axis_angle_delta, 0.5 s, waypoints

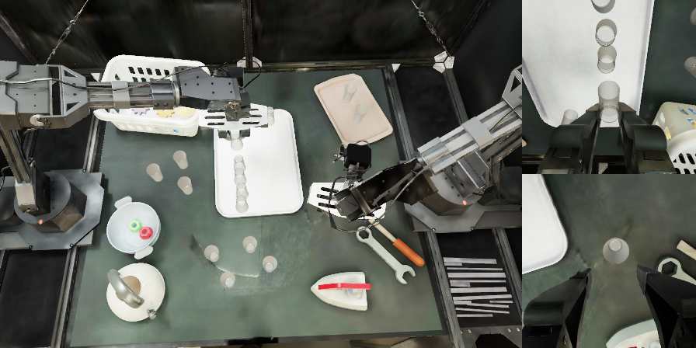R -47 -189 97, 28 -3 -96, -25 -97 -4, 52. L 140 37 103, 19 -1 -98, 0 100 -1, 26. Camera -295 -3 842, 41 -2 -91, -5 -100 0

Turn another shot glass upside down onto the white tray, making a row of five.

right position: -0.1 -0.1 -1.0; rotation: -0.96 -0.20 -0.21 2.8; gripper: 5.2
left position: 0.3 -0.3 -0.7; rotation: 0.37 0.44 0.82 2.4; gripper: 2.0
